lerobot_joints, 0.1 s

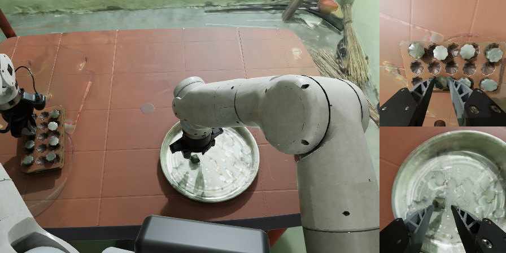R joints -155 103 120 -77 169 41 -17, 403 39 36, 0 0 -100, 54 -84 0, 39. L joints 151 50 -81 -62 -69 -10 -49, 416 527 56, 0 0 -100, -94 -33 0, 26. Camera 5 2 856, 51 7 -85, 14 -99 0
{"right_j1.pos": -155.4, "right_j2.pos": 102.9, "right_j3.pos": 120.5, "right_j4.pos": -77.1, "right_j5.pos": 169.1, "right_j6.pos": 40.7, "right_j7.pos": -16.7, "right_grip.pos": 48, "left_j1.pos": 150.7, "left_j2.pos": 49.9, "left_j3.pos": -80.7, "left_j4.pos": -61.5, "left_j5.pos": -69.2, "left_j6.pos": -9.8, "left_j7.pos": -49.0, "left_grip.pos": 31}

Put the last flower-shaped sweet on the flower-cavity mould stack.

{"right_j1.pos": -159.7, "right_j2.pos": 101.0, "right_j3.pos": 123.6, "right_j4.pos": -74.7, "right_j5.pos": 168.2, "right_j6.pos": 41.0, "right_j7.pos": -21.8, "right_grip.pos": 49, "left_j1.pos": 151.1, "left_j2.pos": 50.0, "left_j3.pos": -80.8, "left_j4.pos": -61.0, "left_j5.pos": -69.1, "left_j6.pos": -10.4, "left_j7.pos": -49.0, "left_grip.pos": 49}
